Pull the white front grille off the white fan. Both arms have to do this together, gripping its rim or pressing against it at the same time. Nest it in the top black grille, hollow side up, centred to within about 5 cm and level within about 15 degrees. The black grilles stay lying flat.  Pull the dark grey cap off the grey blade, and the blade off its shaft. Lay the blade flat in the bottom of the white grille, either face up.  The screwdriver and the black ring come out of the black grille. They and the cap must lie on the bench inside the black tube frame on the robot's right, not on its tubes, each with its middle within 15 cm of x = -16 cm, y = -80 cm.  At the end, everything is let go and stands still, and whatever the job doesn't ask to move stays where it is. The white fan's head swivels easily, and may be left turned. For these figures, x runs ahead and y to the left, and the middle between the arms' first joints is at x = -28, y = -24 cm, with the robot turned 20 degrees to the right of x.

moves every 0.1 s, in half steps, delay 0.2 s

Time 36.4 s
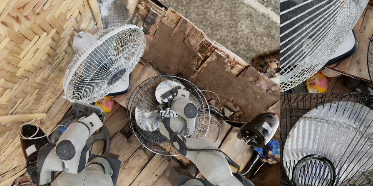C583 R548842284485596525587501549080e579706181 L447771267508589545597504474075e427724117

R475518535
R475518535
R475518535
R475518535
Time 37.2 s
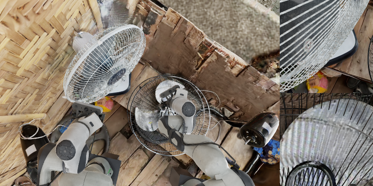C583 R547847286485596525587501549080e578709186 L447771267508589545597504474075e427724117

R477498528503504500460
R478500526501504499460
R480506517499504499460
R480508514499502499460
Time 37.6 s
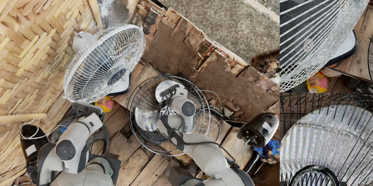C583 R547847288485595526587500549059e578709187 L447771267508589545597504474075e427724117

R483508514499502499460
R484508515499502499460
R484508515
R484508515
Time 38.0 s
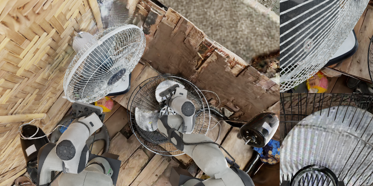C583 R546847288485595527587500549056e577709187 L447771267508589545597504474075e427724117

R484508515
R484508515
R484508515
R490506513
R496506510
R497506508
R498506507
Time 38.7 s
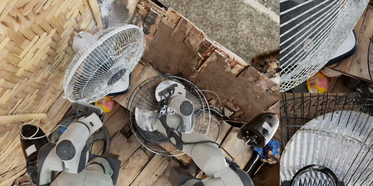C583 R544847289485595527587500549056e577710188 L447771267508589545597504474075e427724117

R498506507
R498506507
R498506507
R498506507
R498506507
R498506507
R500506506
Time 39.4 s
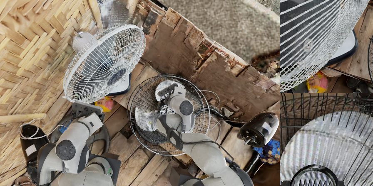C583 R544847289485595527587500549056e577710188 L447771267508589545597504474075e427724117

R498506504
R500506503
R500506503
R501504501
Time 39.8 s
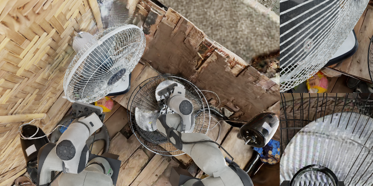C583 R544847289485595526588500548056e577710188 L447771267508589545597504474075e427724117

R500498503
R500492503
R498480504
R498470507
R498458507
R498450507
R498452504
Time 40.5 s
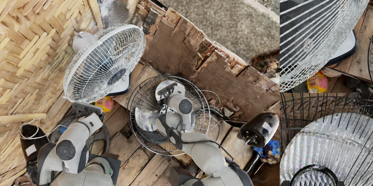C583 R544847290485596525588501548056e577710188 L447771267508589545597504474075e427724117

R500458500
R502466496
R503472494
R503474494
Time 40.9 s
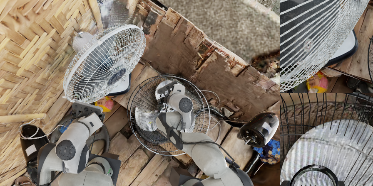C583 R543844291485596525588501548056e577709187 L447771267508589545597504474075e427724117

R503474494
R503474494
R503476494
R503482494
R503492492
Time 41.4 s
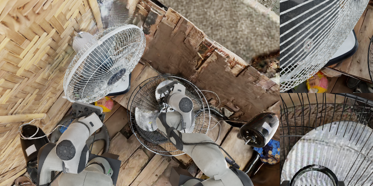C583 R543842291486596526588500548056e577709186 L447771267508589545597504474075e427724117

R502500493
R503504494
R502506496
R501506499
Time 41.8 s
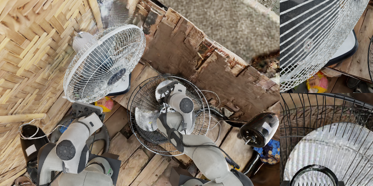C583 R543840291486595526588500548056e577707184 L447771267508589545597504474075e427724117

R501504499
R501504499
R501504499
R500504497
R500504497
R500504500
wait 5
R500476500
R500448500
R503420494
R506400489
R509392483
R523410464500496500490 L501492501503502503500
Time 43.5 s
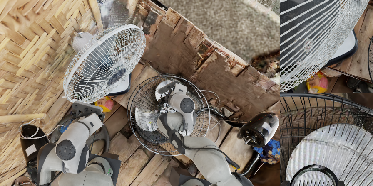C583 R544834290486596526588500548056e578705181 L447771267508589545597504474075e427724117

R538430444500494500490 L506482503505504509500
R548448429497490500490 L507476504507506513500
R555466419497486500490 L513464505511508517490
R558476416499486501490 L517452506512510521490
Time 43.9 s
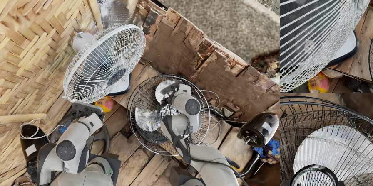C583 R547821286486596526588500548056e581701170 L447771268507588546596506474075e427724117

R558482414498486504490 L518444505515512524491
R540488434500488506490 L513452502512508519500
R540488434500488506490 L511452500512510519494
R540488434500488506490 L511450500514510520494
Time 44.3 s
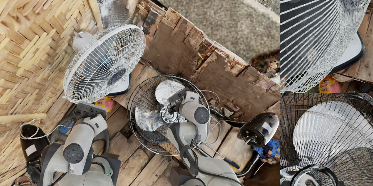C583 R556818275486596524585499552056e584697158 L449766269501586551594516470065e428724117

R548490426498486507490 L514444500514512523494
R537488443500488506490 L511454497512510519500
R539486440500488506490 L510452496511510520494
R540486434501488507490 L510450496514512523494
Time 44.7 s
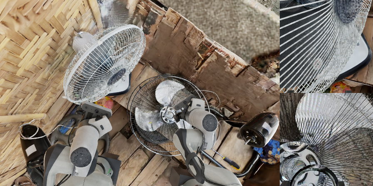C583 R563817265485597521583500556056e587696149 L451761271496583556591526468059e428724117

R547488427501486507490 L511444497515512524495
R537486443501488507490 L509452495514510520500
R539484440503488506490 L506450497512510521494
R539484437503488506490 L501448501514512523494
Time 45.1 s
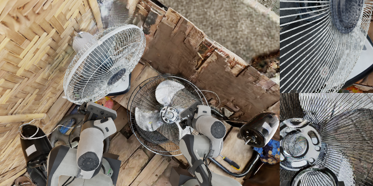C583 R570817256484597519580502560056e590696140 L453755272491579560587536466053e429724117

R548484429503486506490 L501442504515514527494
R539486446503488506490 L499452501512510521500
R544484441504488504490 L489464508508508517500
R547484439503486503490 L477474517507506513500
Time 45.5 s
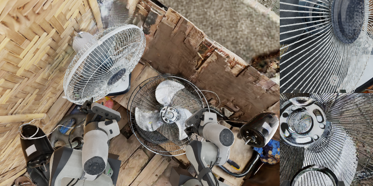C583 R576817246482597517578504563056e592697131 L455750274487574566581546464047e430724117

R557484429501486501490 L467480526505504511500
R545484446504488502490 L467484523504502510500
R549482444506488500490 L466492525500500508500
R551484440506486500490 L467498523498500507500
